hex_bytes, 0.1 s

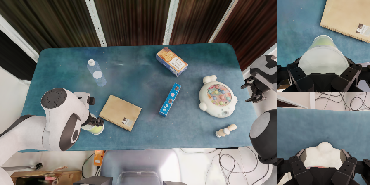R 589 782 338, -12 99 0, 5 0 -100, 72. L -247 709 157, -1 100 0, 99 1 -11, 77. Camera 869, -2 91 41, 100 2 0

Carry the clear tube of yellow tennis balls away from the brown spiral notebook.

8008008008008008002878037FA80E8008008004A5
